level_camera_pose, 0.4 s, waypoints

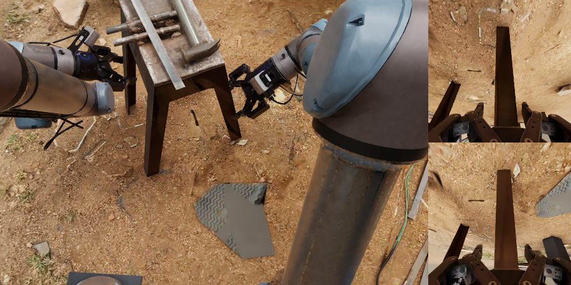R 23 761 446, -76 59 -28, 35 2 -94, 79. L -261 740 556, 66 65 38, -44 -7 90, 72. Camera 529, -2 92 40, 100 2 0
R506690361424559472535502406079 L435685389566565538456493590072

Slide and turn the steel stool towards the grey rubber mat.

R510688358421555526475510404086 L436687359570564532459498591080
